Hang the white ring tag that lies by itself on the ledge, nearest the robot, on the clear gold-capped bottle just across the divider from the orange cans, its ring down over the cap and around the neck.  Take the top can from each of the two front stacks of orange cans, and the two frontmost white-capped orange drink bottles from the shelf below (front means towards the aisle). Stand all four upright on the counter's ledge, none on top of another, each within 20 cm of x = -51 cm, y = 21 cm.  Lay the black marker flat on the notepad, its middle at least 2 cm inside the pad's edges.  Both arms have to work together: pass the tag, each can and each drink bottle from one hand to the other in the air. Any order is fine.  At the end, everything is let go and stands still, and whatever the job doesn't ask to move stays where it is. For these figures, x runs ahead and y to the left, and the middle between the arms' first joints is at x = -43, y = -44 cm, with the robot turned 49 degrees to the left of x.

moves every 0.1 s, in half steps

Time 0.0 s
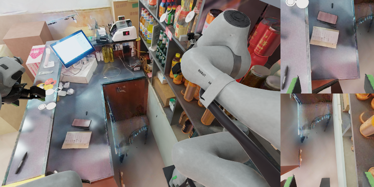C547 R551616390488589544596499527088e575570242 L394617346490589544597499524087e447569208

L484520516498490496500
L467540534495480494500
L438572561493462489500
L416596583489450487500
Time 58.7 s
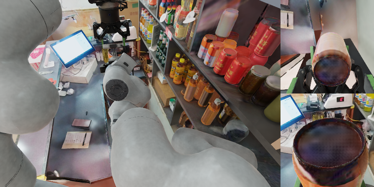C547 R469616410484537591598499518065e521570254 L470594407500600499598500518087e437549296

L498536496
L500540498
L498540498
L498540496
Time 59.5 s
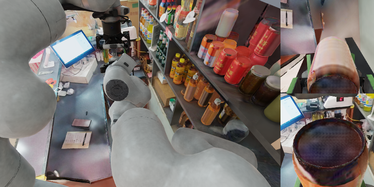C547 R469616410484537591598499518065e521570254 L470606406499600498598501518087e437549294

hold
L498496500
L498496502504500498460
L498496504504500498460
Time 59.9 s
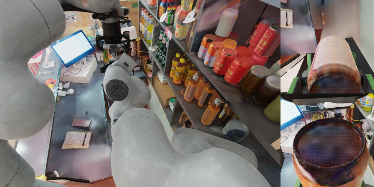C547 R469616410484537591598499518065e521570254 L470606405499600498598501518077e437548293

L498498504504500498460
L498498504504500498476
L500498504504500498480
L500498504504500498480
L500498504504500498480
L500498504
L500498504
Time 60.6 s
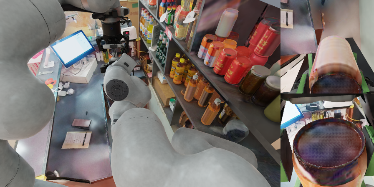C547 R470616410484538591598499518065e521570254 L470606405499600498598502518065e437548293

L500498504
L500498504
R498500500500500502524 L498498504
R498500500500500502524
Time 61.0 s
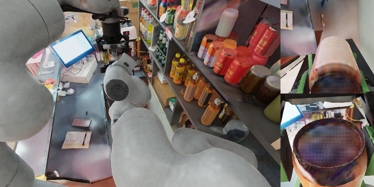C547 R470616410484537591598499518069e521570254 L470606406499600499598501518065e436548292

R498500500500500502524
R498502500500500500515 L500496502
R500506500 L500492500
R500508500 L500490500
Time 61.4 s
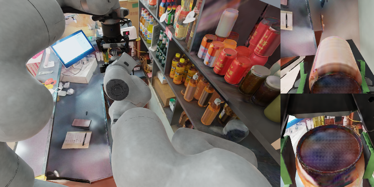C547 R469615410483537591598500518088e521570254 L470607406499600500598501518065e436548292

R500508500 L500490500
R500508500 L500490500
R500508500 L502490500
R500508500 L502490500
R500508500 L502490500
R500508500 L502490500
R505508471 L493488527
R512508442 L483488554
R551530430498520500500 L442514542
R591550430496540502500 L406546524
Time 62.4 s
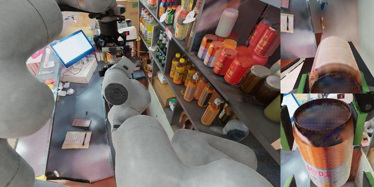C547 R470619404485540591599500516088e524573249 L465606409499600501598500519065e435548293

R631572466500562502500 L375578495496500498490
R653582504504576502500 L360596468
R665590537506584499500 L357600442498498498490
R667592557506588499500 L362596426
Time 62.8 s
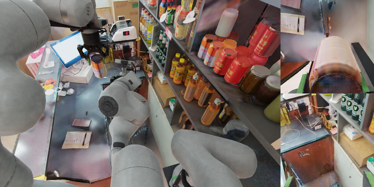C547 R491633402517543589598500481088e519588240 L442620409498600499598502521065e432547290

R661594564504588500500 L367592417502498496490
R649594563502586502500 L369590417
R637596560500586502500 L369590421502498496490
R633598559500584504500 L372590425
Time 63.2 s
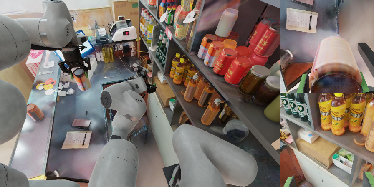C547 R516649410554543572580500440088e501601250 L419635398499600499597501523065e428545281

R629600557498584504500 L370590429
R629602557498584504500 L370590433502500498490
R622596556498578502500 L369590435502498498490
R618592556500572502500 L369590437
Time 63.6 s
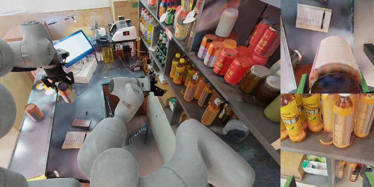C547 R537665417579545543548499412088e485607273 L397649388500600500597500525065e425544278

R604574552500556502500 L367588439
R593558545502542502500 L365590444500500500490
R584538538502524500500 L362592448
R580528530504514500500 L360598452498500500490
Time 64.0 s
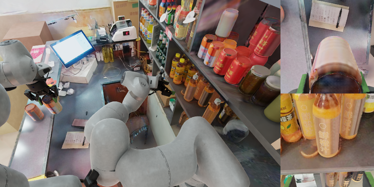C547 R555675423586546523527498404088e479612294 L376662378500600501597500526065e421545280

R565518525504504500500 L369594457
R553512525 L378588464498500498490
R530504519 L397578472
R515496512 L407568479
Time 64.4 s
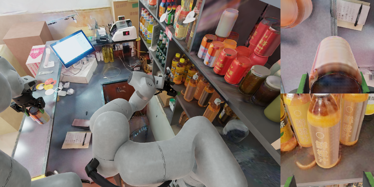C547 R563678426587545521525499403088e478614301 L357675369499600500596501526065e416547287

R501492508 L414560483
R495492507 L412554487
R495492507 L423546492
R495492507 L431540497
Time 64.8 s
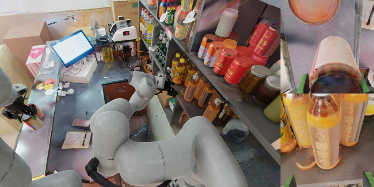C547 R563678426587545521525499403088e478614302 L345682364499600500596501527065e412550292

R495492507 L456526507
R496492504 L475516513
R500492502 L488508517
R500492500 L494504519
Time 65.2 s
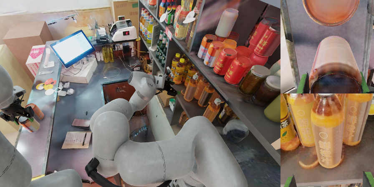C547 R563678427586546523527499404088e478614301 L341684363499600500596501527065e410551294

R502492498 L496504517
R502492500 L496504517
R502494500 L496504517
R500494500 L496504517
R500494500 L495504515
R500494500 L495504515
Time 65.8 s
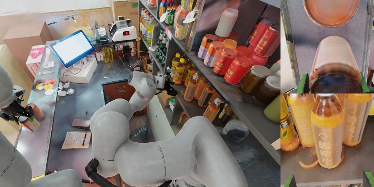C547 R563678427586546524527499404088e478614301 L341684364499600500596501526065e410551294

R500494500 L497506512
R502494500 L497506510
R502496500 L499506510
L499506510
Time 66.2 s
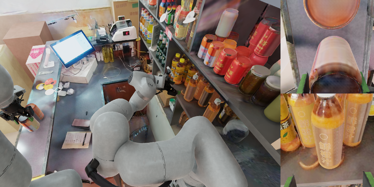C547 R563677427586545524527499404088e478614301 L341684364499600500596501526065e410551295

L499504510
L499504510
L499504510
L499504510
L499504510
L499504508
L501504506
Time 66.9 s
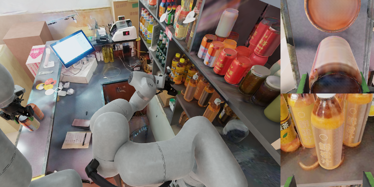C547 R563677427586545524527499404088e478614301 L340685365500600500597500526065e409552296

L502502502
hold
hold
L504498498
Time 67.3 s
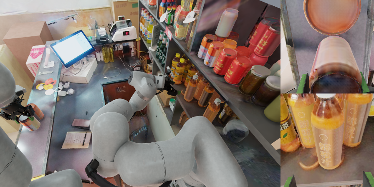C547 R563677427586545524527499404088e478614301 L340685366500600500597500526065e409552297

L504498498
R527508507 L504510498
R556516514 L504524498
R583524524 L502536498
R602532532 L500542498
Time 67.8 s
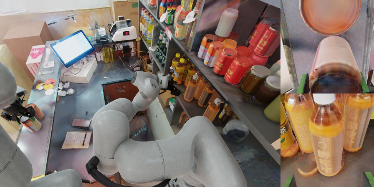C547 R570678428586545524527500404088e479615304 L341688365501600499597499526065e408553298

R596532532 L498532500
R581530530 L496520500
R565524525 L496508500
R553522523 L496506498
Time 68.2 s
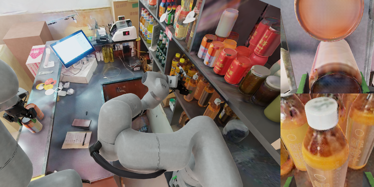C547 R584680431587544523527499404088e479617315 L341690366501600499597499526064e408554300

R544520522 L496506498
R542520522 L496506498
R530520517 L496506498
R516518514 L496506498
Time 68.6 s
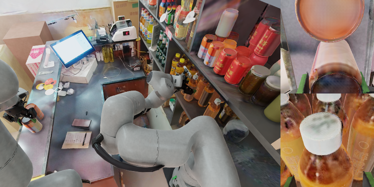C547 R590680433587544523527499404088e480617320 L341690366501600499597499526064e408554300

R503518512 L498506496
R495518511 L500506496
R493518511500500504460 L501506494500498502523
R493518511500500504460 L501506494500498500523
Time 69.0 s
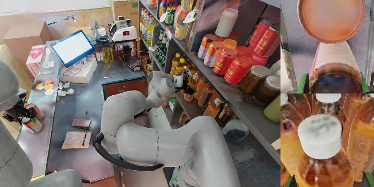C547 R591680433587544523527499404079e481617321 L341690366500600500597500526069e408554300

R495516511500500504460 L501506494500498500523
R495514511500500504474 L501506494500498500514
R497514508500502504485 L501506494
R497514508500502504486 L501506494
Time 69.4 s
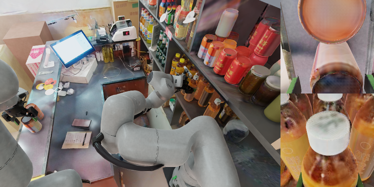C547 R590681433587544524527499404059e481617321 L341690366500600500597500526087e408554300

R497514508500502504486 L501506494
R497514508 L501506494
R499514508 L503506494
R499514508 L503506494
R497514506 L504504496
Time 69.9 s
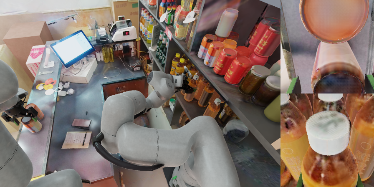C547 R590681433586544524527499404059e481617321 L340691366500600500596500526087e408554300

R497514506 L504504496
R490496503 L506474495
R484476502 L506444495
R451472493 L510404499
R420466484 L518370500
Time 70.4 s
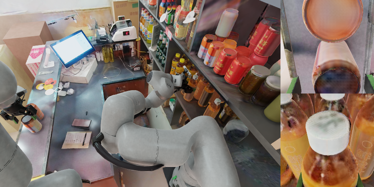C547 R588680434586545524527499404059e480617319 L340686367501600501596499526087e409553297

R384460472500500502490 L554358515496504500500
R363456462502498502490 L587360529496508502500
R351450457504488502490e492466368 L619374546494512505493
R351446459504482500490e500462363 L636386554494512505493
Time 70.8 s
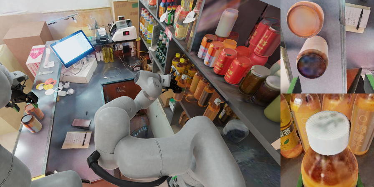C547 R567678431584546528532499405059e479616304 L352666375502600503597497522083e415548288

R347434460504466500490 L638394554494514505490
R347426460502454498490 L632398553492512505500
R343420458500442498490 L624396552493512507493
R339418460498434498490 L618396552493512507500
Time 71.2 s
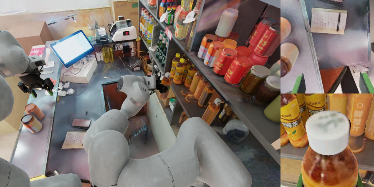C547 R540670428575545549554502416059e481613283 L375652386503600503599496515074e421545283

R341422460496430498490 L616394554493512507494
R341424462496428498490 L616394554493512509500
R344428466496428498490 L614394557495510509494
R344432470494428499490 L615394559495510509500
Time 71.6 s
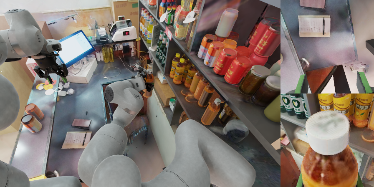C547 R511660424551544574582502442059e489605265 L396637397504600502600496507068e424545282

R342436472494428497490 L613396561495510509493
R341438474494428497490e558394474 L611398563495510509500
R353444477494434499490 L613404567493510509494
R365448478494440499490 L616412570493508509500
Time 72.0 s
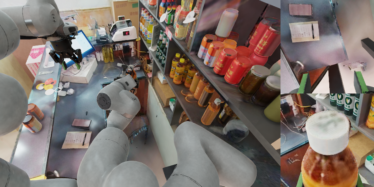C547 R485651421522543588597500476059e495596259 L417621406504600502600496499061e427546285

R398460482492452499490 L617430564493506509500
R422468488492462501490 L617444558495504509500
R457480492492476501490 L615464542495502509500
R479486496494486501490 L614474530495500511500
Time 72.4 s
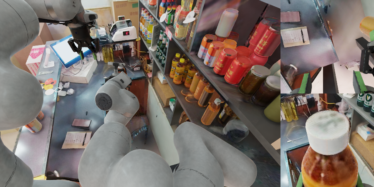C547 R473647419507544589600500493059e499588260 L439613414505600502600495494060e430548293

R492490499496492500490 L613486519495498511500
R496488500 L612492513495496511500
R498488502 L607498507495494513500
R498488502 L603500505497494512500
